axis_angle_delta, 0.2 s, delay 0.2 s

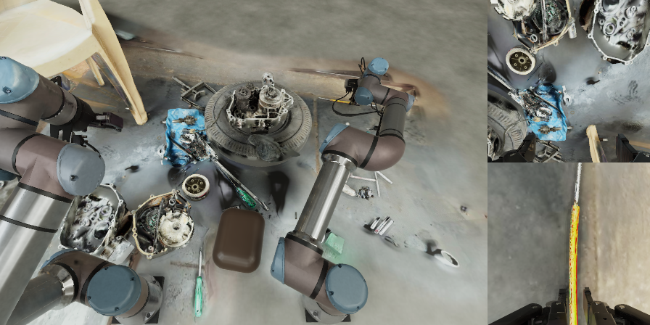R 937 -622 20, 33 -6 -94, 93 -16 34, 20. L 373 356 428, 46 -2 -89, 1 100 -1, 88. Camera -112 -13 980, 56 -2 -83, -1 -100 2

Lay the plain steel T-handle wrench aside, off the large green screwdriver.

right position: -4.0 1.3 5.6; rotation: -0.43 -0.86 -0.29 0.1; gripper: 2.8
